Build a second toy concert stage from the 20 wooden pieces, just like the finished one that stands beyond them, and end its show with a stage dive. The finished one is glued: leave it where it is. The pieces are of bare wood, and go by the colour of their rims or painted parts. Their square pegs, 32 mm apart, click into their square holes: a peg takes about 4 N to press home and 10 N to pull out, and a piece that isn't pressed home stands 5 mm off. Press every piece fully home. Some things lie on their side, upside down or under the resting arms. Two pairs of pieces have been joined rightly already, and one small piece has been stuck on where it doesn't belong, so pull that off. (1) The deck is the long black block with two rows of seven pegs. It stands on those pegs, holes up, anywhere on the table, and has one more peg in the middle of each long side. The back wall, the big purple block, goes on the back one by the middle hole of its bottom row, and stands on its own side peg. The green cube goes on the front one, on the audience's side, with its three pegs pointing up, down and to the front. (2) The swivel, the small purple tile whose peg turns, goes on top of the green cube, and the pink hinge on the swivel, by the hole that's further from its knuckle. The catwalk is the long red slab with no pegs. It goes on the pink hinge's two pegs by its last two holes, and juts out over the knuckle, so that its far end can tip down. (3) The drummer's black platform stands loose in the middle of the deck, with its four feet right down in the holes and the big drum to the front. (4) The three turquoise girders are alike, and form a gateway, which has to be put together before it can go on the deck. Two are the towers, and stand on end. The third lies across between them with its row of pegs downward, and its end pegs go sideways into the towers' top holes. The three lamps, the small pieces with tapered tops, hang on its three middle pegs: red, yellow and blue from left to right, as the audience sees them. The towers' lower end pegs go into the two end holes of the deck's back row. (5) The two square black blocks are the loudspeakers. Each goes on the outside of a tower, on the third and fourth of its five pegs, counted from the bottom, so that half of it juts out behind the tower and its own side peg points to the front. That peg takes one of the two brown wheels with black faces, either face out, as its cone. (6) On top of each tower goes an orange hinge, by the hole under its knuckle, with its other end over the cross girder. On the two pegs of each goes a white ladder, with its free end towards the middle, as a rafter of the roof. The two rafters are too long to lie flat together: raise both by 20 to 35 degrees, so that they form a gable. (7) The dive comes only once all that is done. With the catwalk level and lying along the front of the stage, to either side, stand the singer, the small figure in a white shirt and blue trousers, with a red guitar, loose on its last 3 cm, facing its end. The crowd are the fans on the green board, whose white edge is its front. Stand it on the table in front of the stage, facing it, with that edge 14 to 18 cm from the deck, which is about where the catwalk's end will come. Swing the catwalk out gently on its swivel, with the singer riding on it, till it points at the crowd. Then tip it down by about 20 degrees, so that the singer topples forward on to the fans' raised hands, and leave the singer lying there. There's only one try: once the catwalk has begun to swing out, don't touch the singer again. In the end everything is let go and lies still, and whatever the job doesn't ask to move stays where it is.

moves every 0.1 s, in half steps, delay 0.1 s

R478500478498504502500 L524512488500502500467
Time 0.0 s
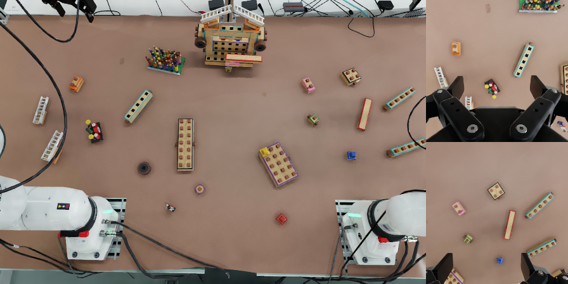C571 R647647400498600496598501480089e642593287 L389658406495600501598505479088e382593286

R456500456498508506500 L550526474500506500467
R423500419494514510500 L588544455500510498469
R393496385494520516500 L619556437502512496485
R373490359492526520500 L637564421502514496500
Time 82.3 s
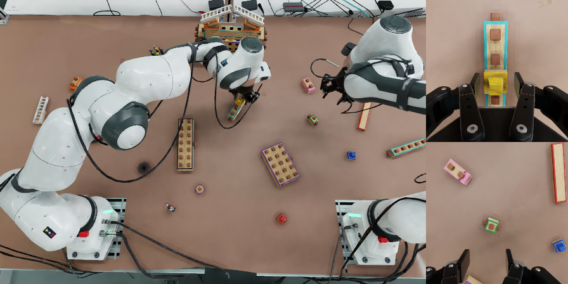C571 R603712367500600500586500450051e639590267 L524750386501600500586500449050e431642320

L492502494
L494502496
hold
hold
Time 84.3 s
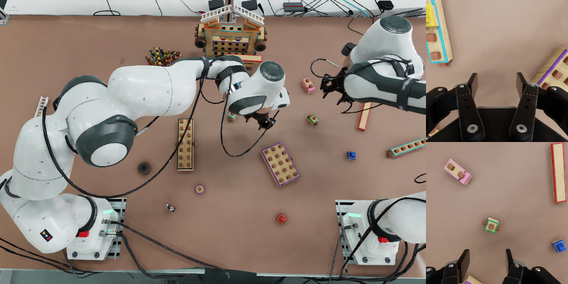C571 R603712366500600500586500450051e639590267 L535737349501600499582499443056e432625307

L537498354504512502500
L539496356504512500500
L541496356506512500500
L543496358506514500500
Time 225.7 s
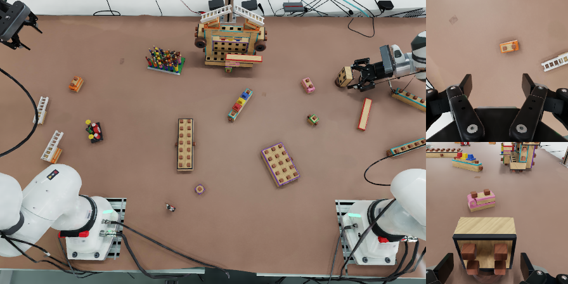C571 R641754415413550501501500600087e691642321 L334687411509599514449516415070e365595290

R500500502500500500460
R500500502500500500460
R500500502500500500460
R500500502500500500460
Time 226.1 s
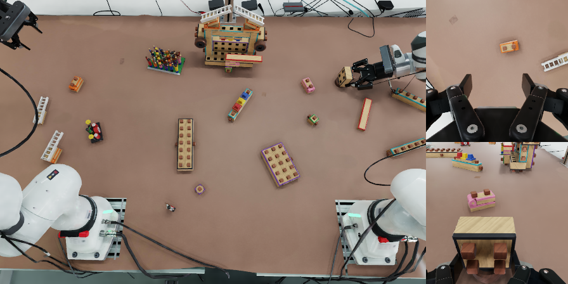C571 R641754415413550501501500600064e691642321 L334687411509599514449516415070e365595290

R500500502500500500460
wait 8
R502470500
R506440500
R522410492482508496490
R536388482464514490490
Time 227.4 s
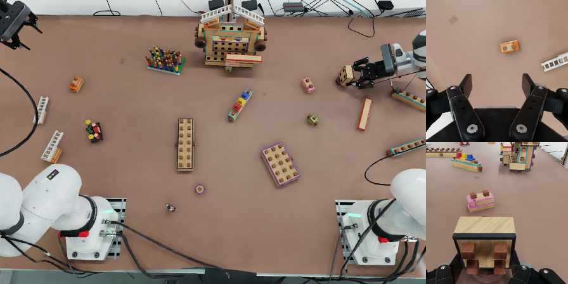C571 R642750416414550501502500600064e690639320 L334687411509599514449516415070e365595290

R558402466444524484490
R576428455432530475490
R584462447426534471490
R586486445424536469490
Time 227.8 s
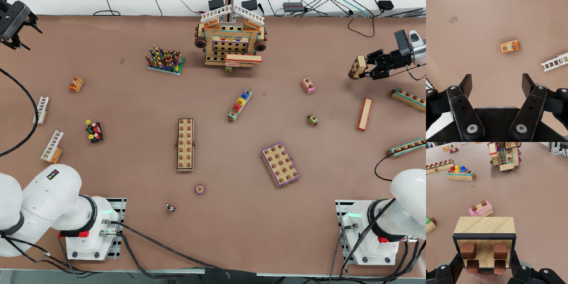C571 R650737415418557499515524596064e686630317 L334687411509599514449516415070e365595290

R584502447422538467490
R584510449422538465490
R586510455424540463490
R586508459428542461490
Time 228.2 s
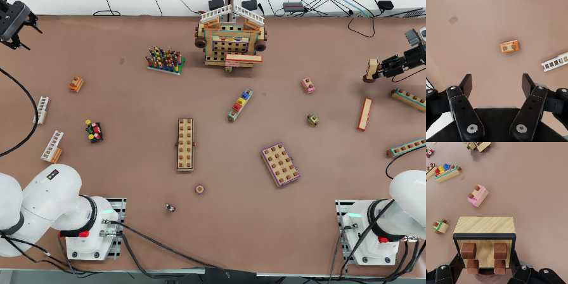C571 R662735409426567493540552575064e682625316 L334687411509599514449516415070e365595290

R588508459430544461490
R588506457430546459490
R590506457432548457490
R590506457434548455490
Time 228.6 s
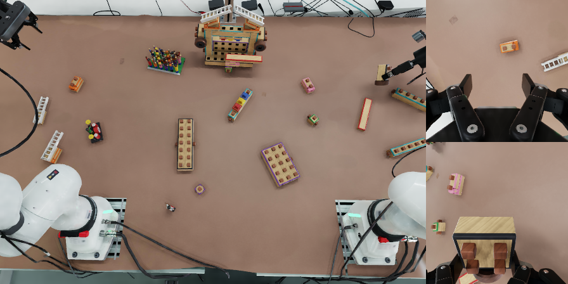C571 R674736405436576486566563542064e678624318 L334687411509599514449516415070e365595290

R592508457436550455490
R592508455436552453490
R598508453440554452490
R600510453442554450490
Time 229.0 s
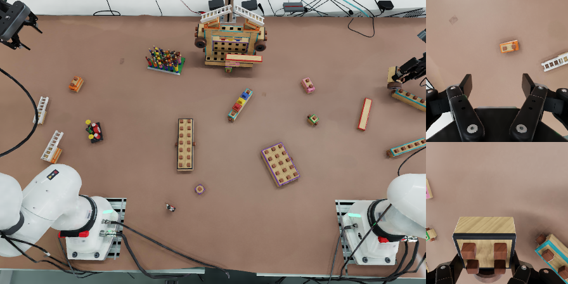C571 R687736400448583479585553503064e676624320 L334687411509599514449516415070e365595290

R606510453444554450490
R608512451446554450490
R604518455452550454490
R598528459458544458490
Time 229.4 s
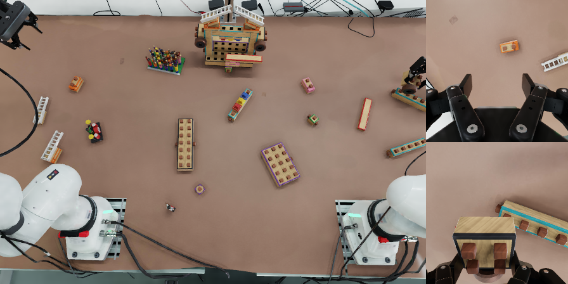C571 R700734395461588472590529467064e674624321 L334687411509599514449516415070e365595290

R574552469468530470490
R552570476476518480490
R534564482482508488490
R526552488484502490490
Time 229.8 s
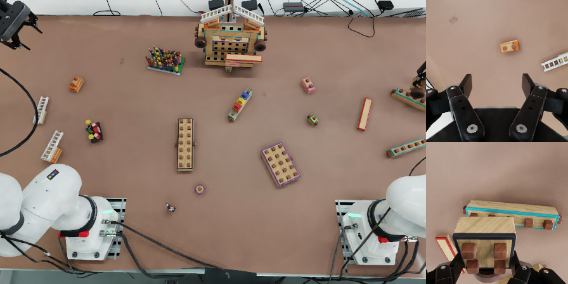C571 R709737391467589468585514450064e674626322 L334687411509599514449516415070e365595290

R524538492488500490490
R524526494488500490490
R524522492490500492490
R524522490490500492490
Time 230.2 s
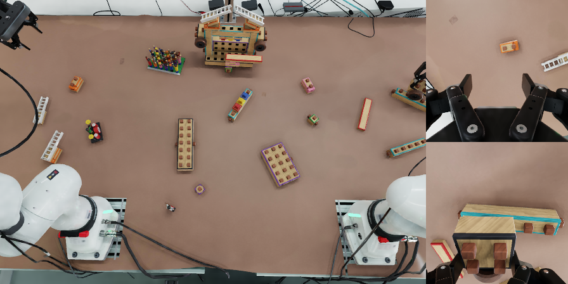C571 R709740391468589466585511449064e675629324 L334687411509599514449516415070e365595290

R520522490490500494490
R512518492492500498490
R506510496
hold
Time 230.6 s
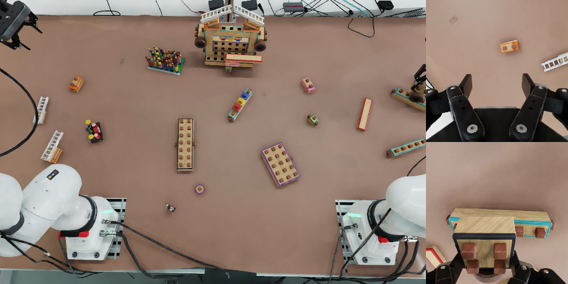C571 R712744390470588463586507449064e675631325 L334687411509599514449516415070e365595290

R500494500
R498490498
R498492498
R498494496
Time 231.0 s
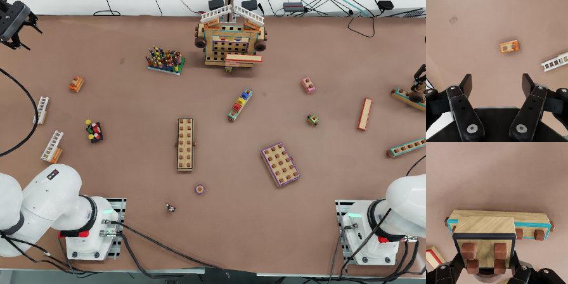C571 R712743391470588462586507449064e676633326 L334687411509599514449516415070e365595290

R496496496
R496496496
R496496496
R496496496
R496496496
R496502494
R496506494502500500490
R496512492
R496516494
R498518496
R498516498
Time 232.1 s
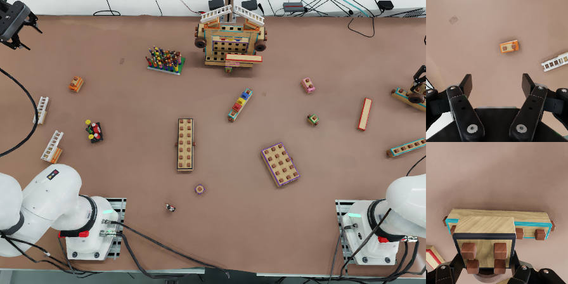C571 R712744390470587462586507449064e676633326 L334687411509599514449516415070e365595290

R500514500
R500512502
R500510502
R500510504
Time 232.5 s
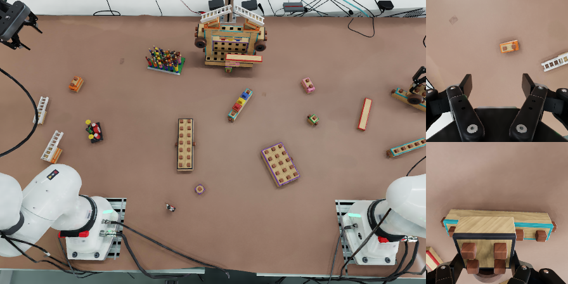C571 R712745389470587462585507449064e676633326 L334687411509599514449516415070e365595290

R500510504
R500510504
R500508502
R498504500
hold
